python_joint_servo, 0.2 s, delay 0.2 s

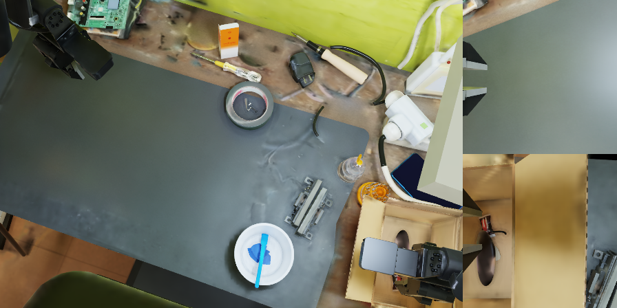R joints -88 -81 123 -138 -1 49 50, 263 -314 102, -2 0 -100, 99 14 -2, 31. L joints -73 71 -95 -93 -6 6 -65, 419 402 105, -1 -1 -100, -95 31 0, 20. Camera 157 -23 873, 25 10 -96, 36 -93 0
right.servo_j([-1.540, -1.413, 2.155, -2.413, -0.019, 0.861, 0.880])
right.gripper.move(0.031)
left.servo_j([-1.271, 1.237, -1.665, -1.623, -0.113, 0.102, -1.136])
left.gripper.move(0.020)

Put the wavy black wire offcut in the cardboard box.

right.servo_j([-1.706, -1.581, 2.042, -2.597, 0.073, 0.895, 1.215])
right.gripper.move(0.070)
left.gripper.move(0.021)
